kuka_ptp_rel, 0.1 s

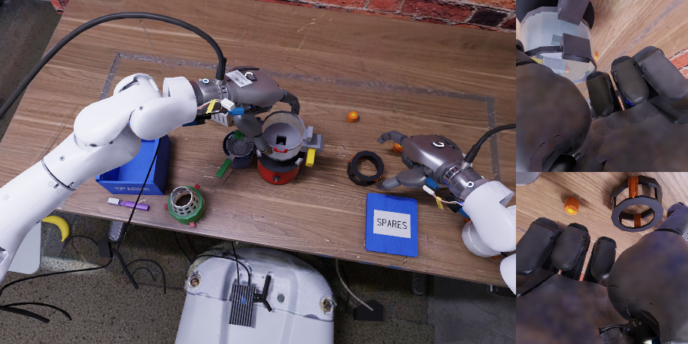R joints -59 -60 -14 -106 -23 4 21, 529 -235 81, 4 29 -96, -100 1 -3, 92, tips -64 -112 232, -66 -220 232, -20 -138 138, 3 -141 131, 16 -149 122. L joints 28 46 39 -109 28 -4 -31, 525 22 172, -11 -23 -97, 94 -35 -3, 87, tips -82 123 214, -85 225 213, -36 150 119, -14 155 117, 2 161 108. Camera 187 0 810, 36 6 -93, 17 -99 0

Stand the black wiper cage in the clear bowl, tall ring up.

R: PTP_REL {A1 -0.06, A2 0.68, A3 -0.08, A4 0.01, A5 0.30, A6 -1.19, A7 0.03}
R: GRIP(95.0)
L: GRIP(43.3)
